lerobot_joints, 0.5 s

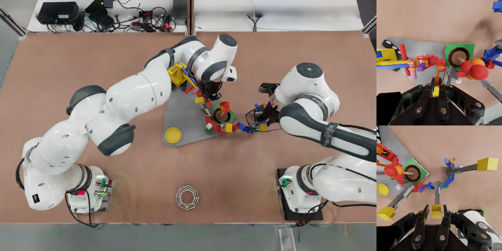R joints 32 -39 8 -161 12 121 34, 224 -310 243, -9 4 -99, -4 -100 -4, 41. L joints -69 47 19 -65 -15 99 -4, 380 -67 184, -11 13 -99, -72 -69 -1, 11. Camera -83 20 1058, 34 0 -94, 0 -100 0
{"right_j1.pos": 31.8, "right_j2.pos": -38.8, "right_j3.pos": 8.1, "right_j4.pos": -161.4, "right_j5.pos": 12.3, "right_j6.pos": 120.7, "right_j7.pos": 33.9, "right_grip.pos": 49, "left_j1.pos": -69.2, "left_j2.pos": 46.7, "left_j3.pos": 18.7, "left_j4.pos": -64.8, "left_j5.pos": -14.9, "left_j6.pos": 99.2, "left_j7.pos": -4.4, "left_grip.pos": 13}

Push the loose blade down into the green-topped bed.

{"right_j1.pos": 32.4, "right_j2.pos": -39.5, "right_j3.pos": 8.3, "right_j4.pos": -162.5, "right_j5.pos": 12.4, "right_j6.pos": 121.3, "right_j7.pos": 34.0, "right_grip.pos": 50, "left_j1.pos": -69.4, "left_j2.pos": 46.5, "left_j3.pos": 18.6, "left_j4.pos": -64.9, "left_j5.pos": -15.0, "left_j6.pos": 99.2, "left_j7.pos": -4.4, "left_grip.pos": 0}
